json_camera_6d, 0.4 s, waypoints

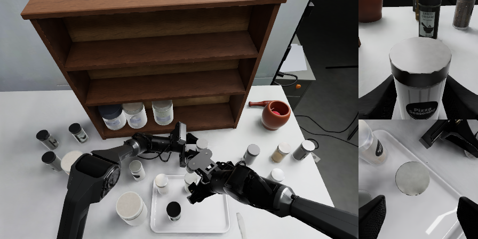R 69 188 664, -30 22 93, 77 -52 37, 73. L 83 111 816, 96 17 20, -3 81 -58, 43. Camera 778, -2 -58 -81
{"right": {"position": [0.069, 0.188, 0.664], "rotation": [-0.568, -0.823, 0.013, 0.766, -0.523, 0.373], "gripper": 0.073}, "left": {"position": [0.083, 0.111, 0.816], "rotation": [0.263, -0.555, -0.789, -0.027, 0.813, -0.581], "gripper": 0.043}}

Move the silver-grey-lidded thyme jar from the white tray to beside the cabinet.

{"right": {"position": [0.056, 0.196, 0.673], "rotation": [-0.596, -0.803, -0.015, 0.737, -0.554, 0.388], "gripper": 0.074}, "left": {"position": [0.086, 0.104, 0.810], "rotation": [0.267, -0.548, -0.792, -0.024, 0.818, -0.574], "gripper": 0.000}}
